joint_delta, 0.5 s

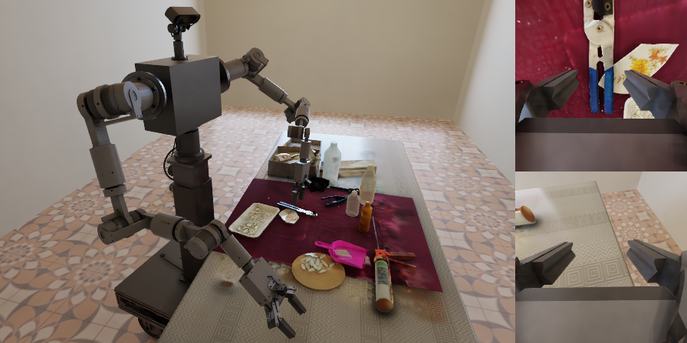R joints 107 -83 -65 -80 12 52 -9, 743 -460 132, 74 -2 -67, 1 -100 3, 74. L joints 51 57 -21 -96 -54 65 -68, 473 286 56, -1 -19 -98, -9 -98 19, 65. Torso joints 91. Base. Camera 926 -1078 910, -40 81 -44, 90 45 0

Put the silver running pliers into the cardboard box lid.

L513518510540510467515501 B500500500
